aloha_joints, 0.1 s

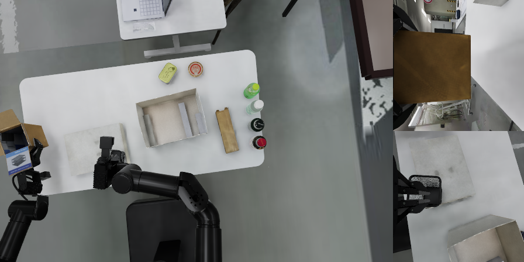R joints -70 -7 88 -82 -147 3 -79, 460 111 200, 24 6 -97, -18 -98 -11, 10. L joints -19 62 -47 -79 -107 16 -24, 578 506 171, 93 27 -26, -28 96 1, 104. Camera 470 -233 1366, 6 -2 -100, -11 -99 1
[-0.331, 1.083, -0.829, -1.379, -1.876, 0.277, -0.416, 0.97, -1.222, -0.121, 1.530, -1.424, -2.565, 0.048, -1.379, 0.09]

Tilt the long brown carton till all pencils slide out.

[-0.331, 1.083, -0.829, -1.379, -1.876, 0.277, -0.416, 0.59, -1.245, -0.258, 1.567, -1.602, -2.546, 0.009, -1.369, 0.17]
